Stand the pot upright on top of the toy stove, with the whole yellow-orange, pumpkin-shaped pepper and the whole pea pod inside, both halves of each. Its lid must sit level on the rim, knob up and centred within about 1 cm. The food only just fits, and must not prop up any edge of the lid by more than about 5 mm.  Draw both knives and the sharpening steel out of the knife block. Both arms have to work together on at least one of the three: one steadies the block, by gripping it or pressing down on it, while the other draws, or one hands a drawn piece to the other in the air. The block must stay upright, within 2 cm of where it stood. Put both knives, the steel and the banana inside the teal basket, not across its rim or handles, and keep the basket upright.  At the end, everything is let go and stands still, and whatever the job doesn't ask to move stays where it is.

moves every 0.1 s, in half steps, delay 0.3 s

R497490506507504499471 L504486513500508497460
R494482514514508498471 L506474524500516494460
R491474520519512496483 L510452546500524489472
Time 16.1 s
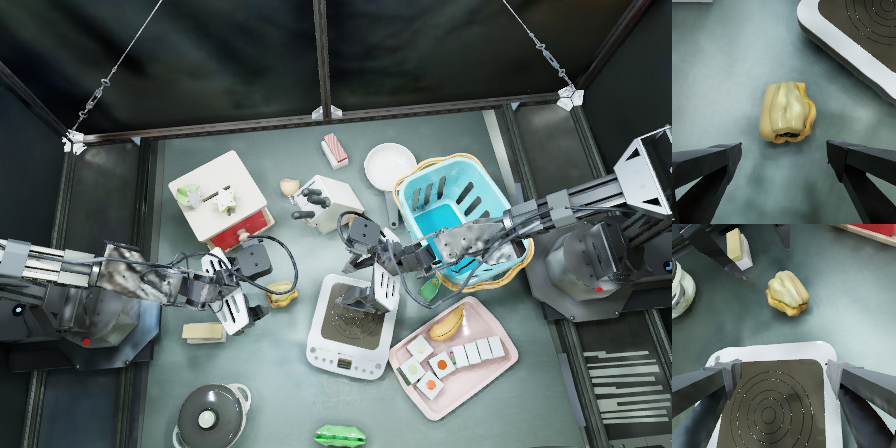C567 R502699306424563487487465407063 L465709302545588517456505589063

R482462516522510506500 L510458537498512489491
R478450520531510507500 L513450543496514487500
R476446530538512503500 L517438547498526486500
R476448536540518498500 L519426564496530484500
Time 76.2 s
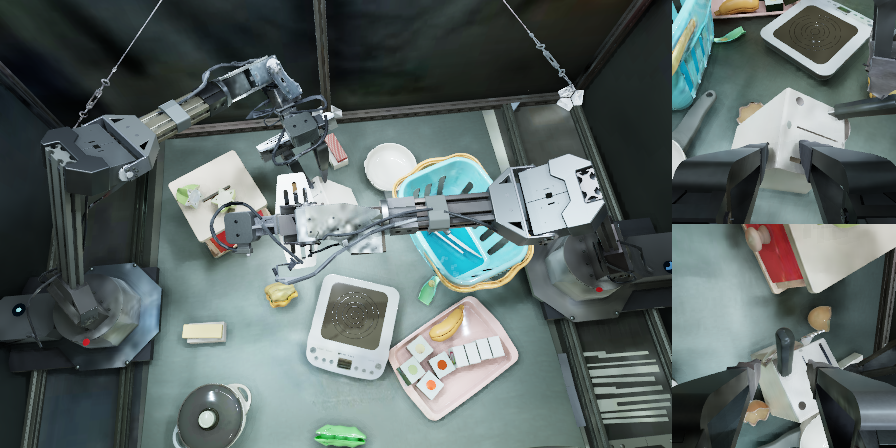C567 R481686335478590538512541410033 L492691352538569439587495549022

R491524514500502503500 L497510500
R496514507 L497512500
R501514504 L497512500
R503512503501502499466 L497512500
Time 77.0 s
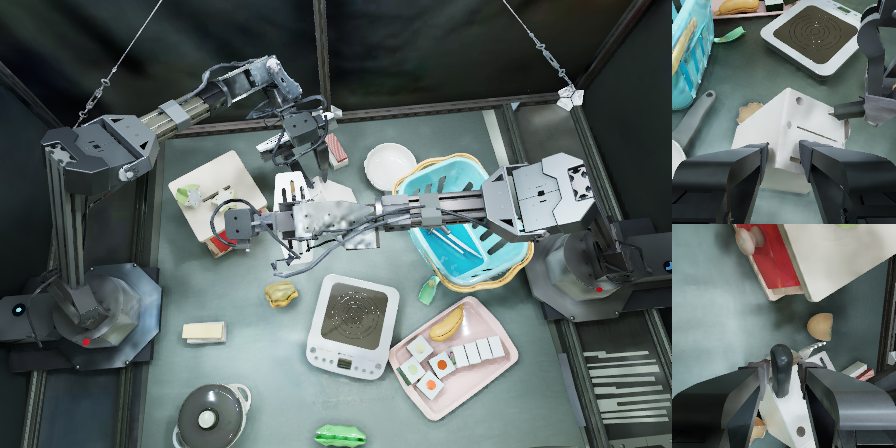C567 R478690338476589538511541410014 L492691352538569439587495549022

R504512502500502497486 L497512500
R490506498500500500490 L497510500
R476498495500500506490 L499510501
R462488492500500508490 L497512500
R451480488500500508490 L497512500
R444474484500500508490 L499512501
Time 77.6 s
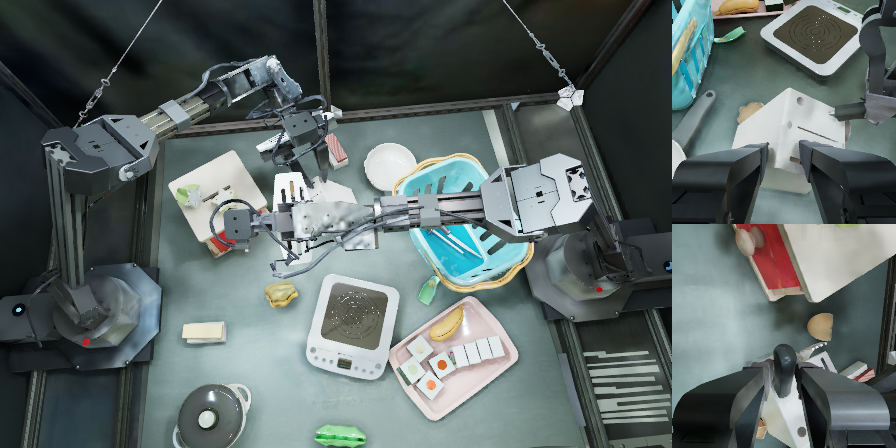C567 R478690338476589538511542410014 L492691352538569439587495549022

R443472480501498507490 L499512501
R465478478502500496490 L499512501
R485484475502500484490 L499512501
R489494477502494493490 L499512501
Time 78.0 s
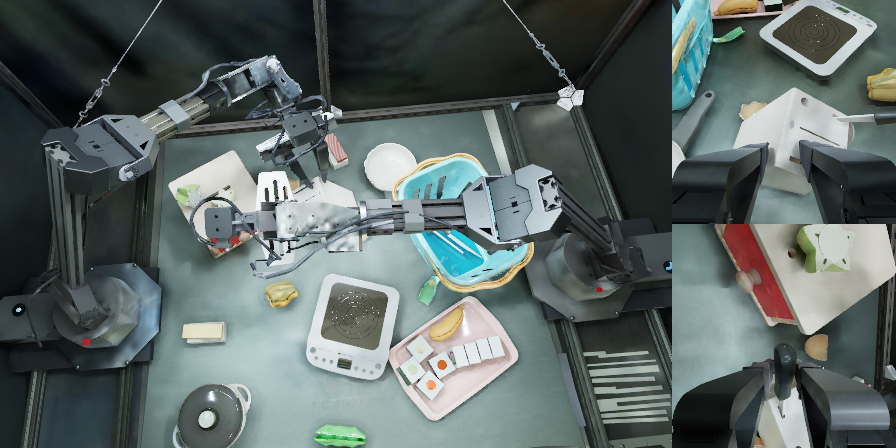C567 R469687336472588538508541409014 L492691352538569438587496549022

R491500478500494500490 L499512501
R492498483 L499512501
R498500486 L499512501
R499500487 L497512500
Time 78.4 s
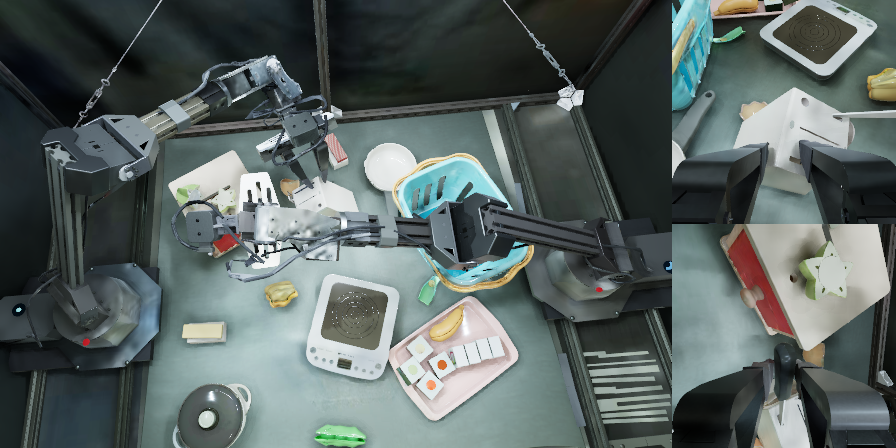C567 R465685334475589538511542410014 L492691352538569438587495549022

R499500487 L497512500
R499500487 L499512501
R499500487 L499512501
R499500487 L499512501
R499500487 L497512500
R499500487 L497512500
R499500487 L499512501
R502500487 L499512501
R502502487 L499512501
R502496487 L497512500
R499488487 L497512500
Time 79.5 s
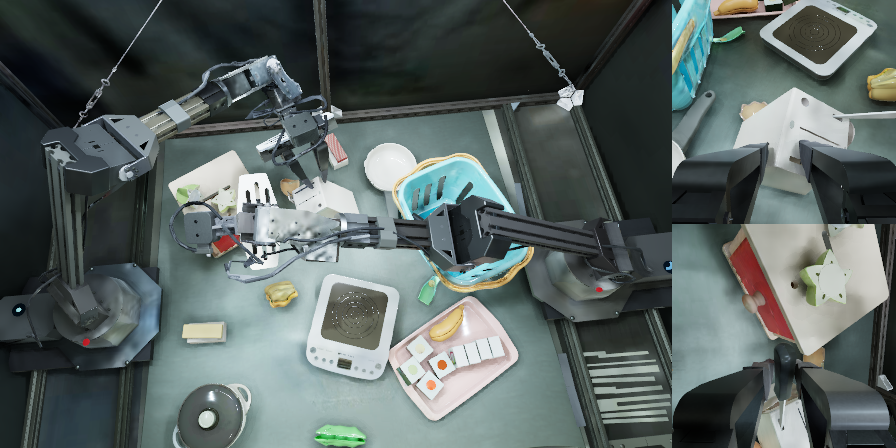C567 R465685334474589538511542410014 L492691352538569438587495549022

R500488486 L499512501
R500488486 L499512501
R499486487 L499512501
R499486487 L499512501
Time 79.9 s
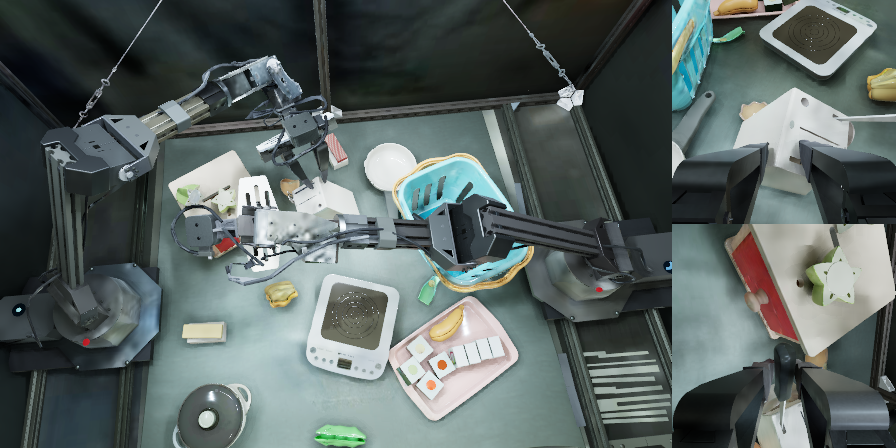C567 R465686334475589538512542410014 L492691352538569438587496549022

R502486487 L499512501
R499490487 L499512501
R499490487 L499512501
R502490487 L499512501
R502490487 L497512500
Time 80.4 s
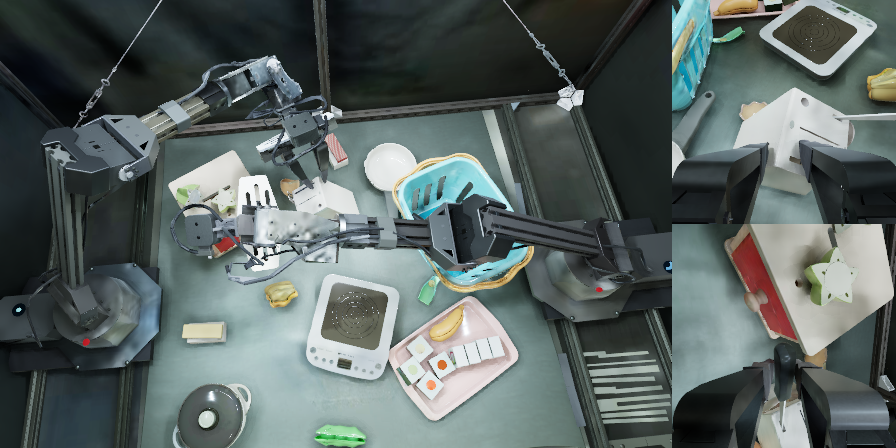C567 R465686334475589538512542410014 L492691352538569438587496549022

R500490486 L499512501
R500486486 L499512501
R500486486 L499512501
R502486487 L499512501
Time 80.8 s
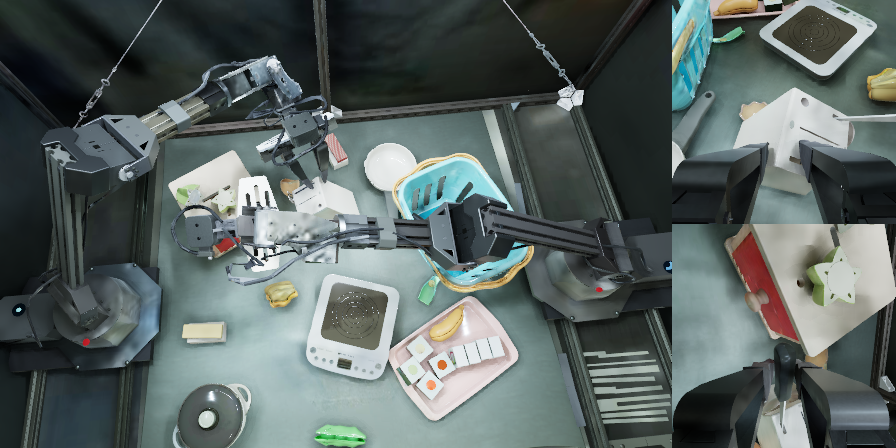C567 R465687334475589538512542410014 L492691352538569438587496549022

R500486486 L499512501
R499484487 L499512501
R499484487 L499512501
R499488487 L499512501
R499496487 L499512501
R499500487 L499512501
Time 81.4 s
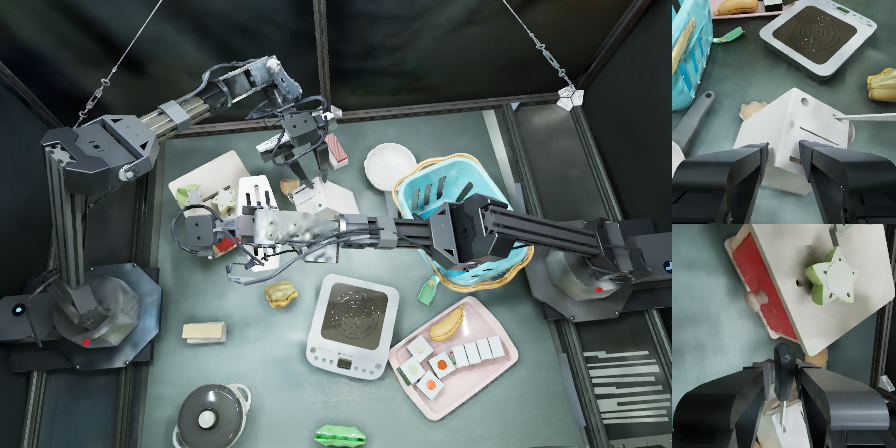C567 R465685334474589538511542410014 L492691352538569438587496549022

R499502487 L499512501
R507496488500498497490 L499512501
R515490489 L499512501
R512484492497498503490 L499512501
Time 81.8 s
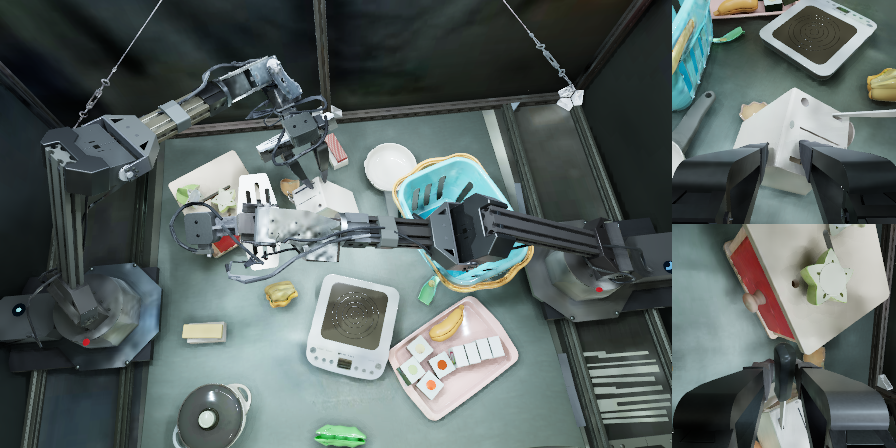C567 R465684334474589538511542410014 L492691352538569438587496549022

R503466492495500513490 L499512501
R499456490494500517490 L499512501
R497456491492500518490 L499512501
R499454493491500520490 L499512501
R497452491491500522490 L499512501
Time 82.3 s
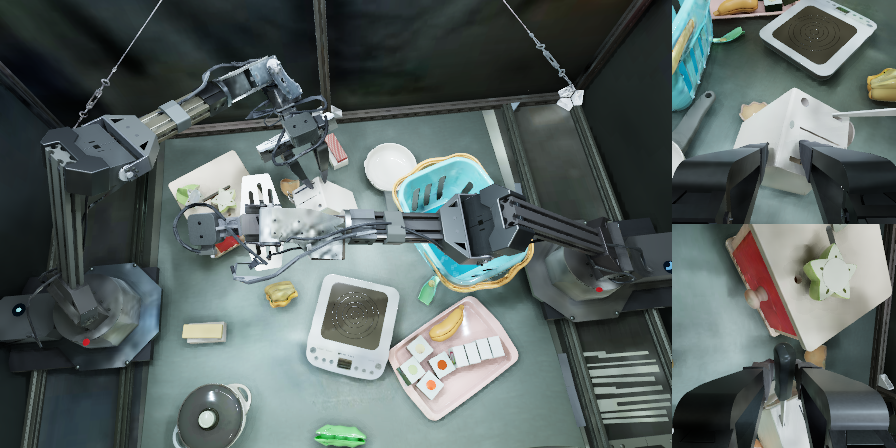C567 R466684333472589537511541410014 L492691352538569438587495549022

R496450493489502524490 L499512501
R496454493491502522490 L499512501
R497458494489500521490 L499512501
R497460497491500520490 L499512501
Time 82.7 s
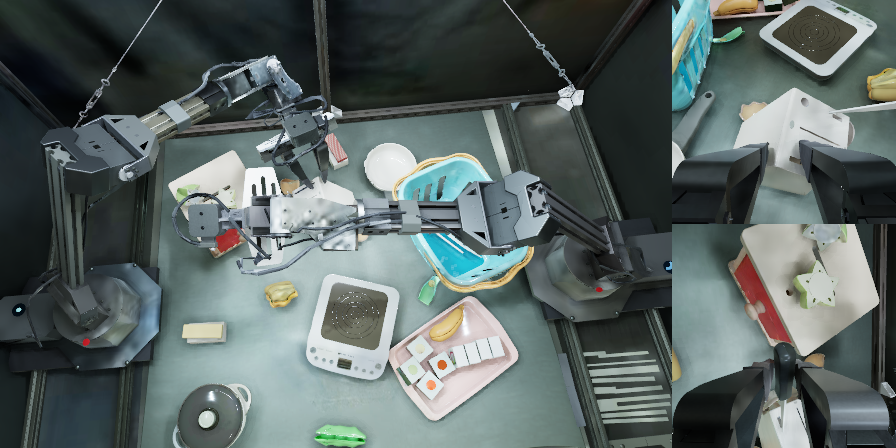C567 R464678333462587533507538408014 L492691352538569438587495549022

R494462497492500518490 L499512501
R490466501492502518490 L499512501
R493476501495502513490 L499512501
R496482501497502508490 L499512501
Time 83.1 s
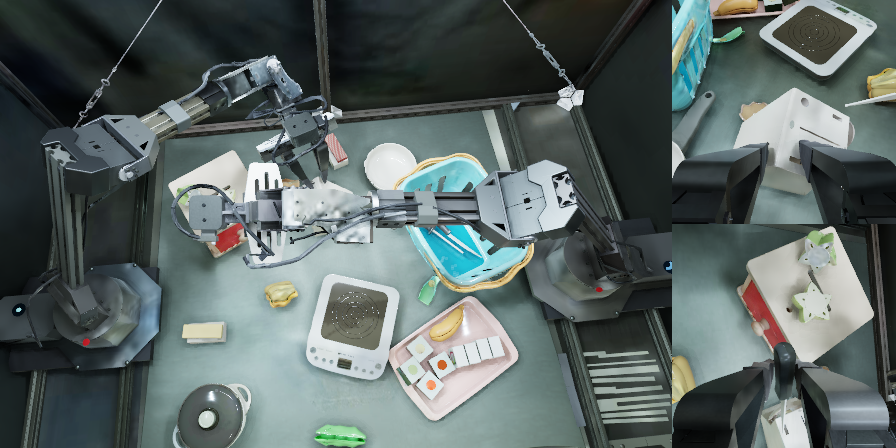C567 R463673331453584528504534406014 L492691352538569438587495549022

R503486503 L499512501
R504488504 L499512501
R504488504 L499512501
R504486504 L499512501
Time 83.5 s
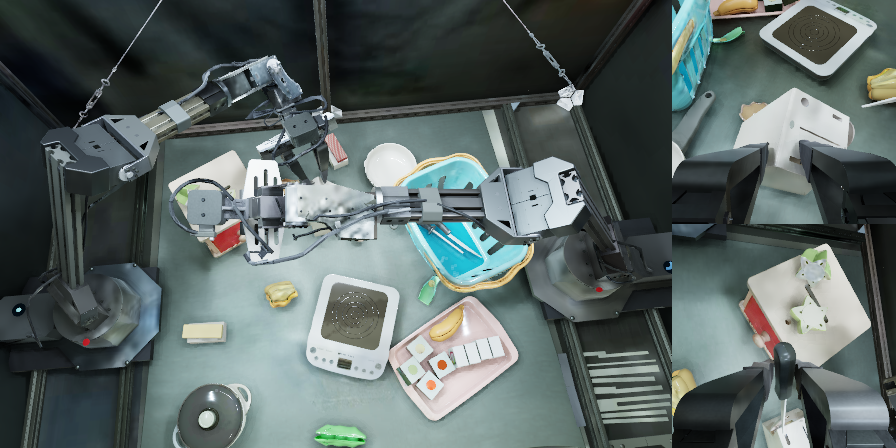C567 R461672330449582527503533405014 L492691352538569438587495549022

R504486504 L499512501
R504486504 L499512501
R504486504 L499512501
R504486504 L499512501
R504488502 L499512501
R503492503 L499512501
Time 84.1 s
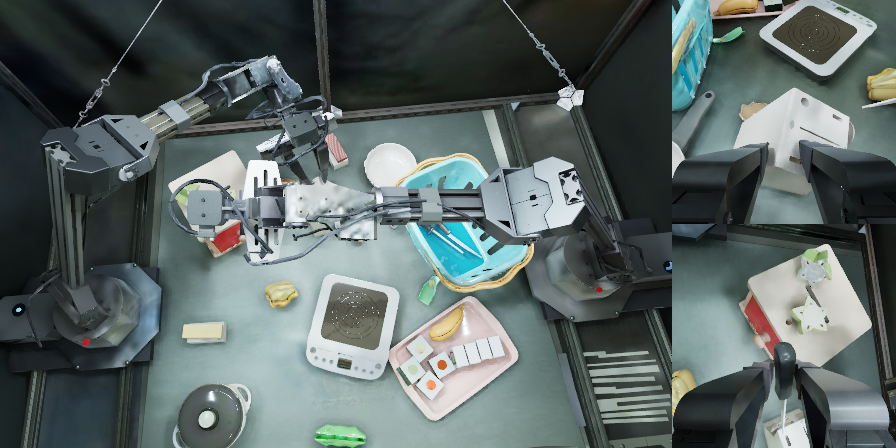C567 R461672330449582527503532405014 L492691352538569438587496549022

R503498503 L499512501
L499512501
L499512501
L499512501
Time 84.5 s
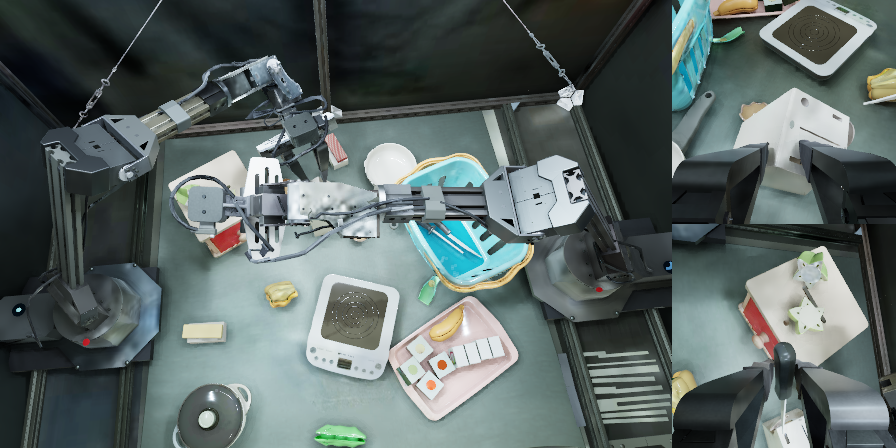C567 R462671331448581527502532405014 L492691352538569438587496549022

L499512501
L499512501
L499512501
L499512501
R521490496500500497490 L499512501
R543482490499502496490 L499512501
R563474485495510494490 L501500501501500501500
R573476478490516493490 L503490500503500500500
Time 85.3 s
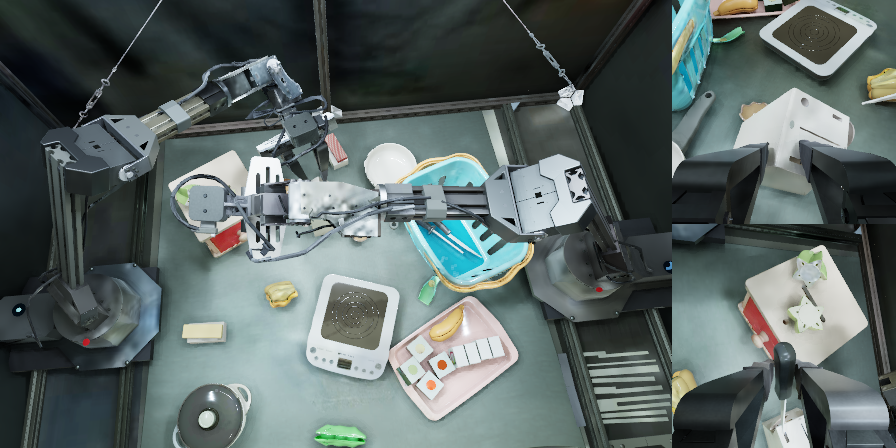C567 R463670331449582527502532405014 L492691352538569438587496549022

R577480471489520491490 L506480500506500497500
R559488472492514494490 L504478502506500497500
R559488472492510494490 L506464503506500497500
R567488475493512493490 L508452506506500495500
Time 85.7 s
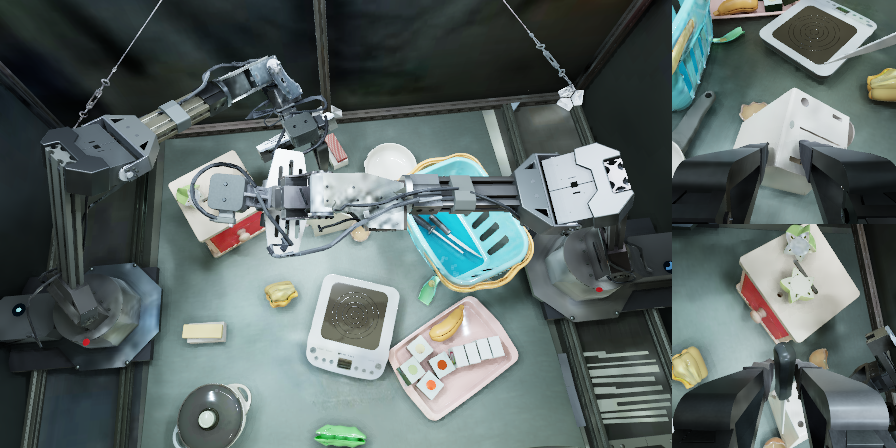C567 R473666331453584527494528404014 L492691352538569439587495549022

R576482473492514491490 L511438506506500492500
R555488476493510493490 L511444506506500492500
R555492476493508493490 L492454480504494499500
R564496478492512491490 L475460455501490507500
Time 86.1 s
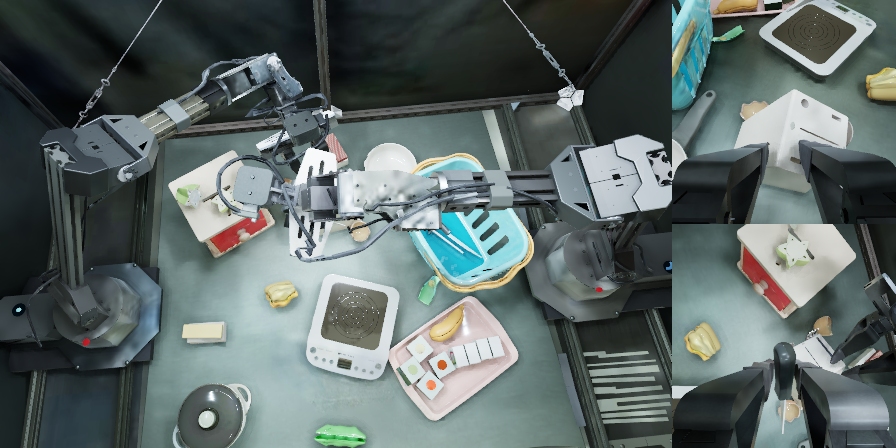C567 R487661327459587527483522404014 L492688352537571440587495548022

R576488476492514491490 L465464437500488511500
R556494478495510491490 L475472450500492508500
R557504485493510490490 L478482447503488509500
R567512492490514490490 L477490440507482510500
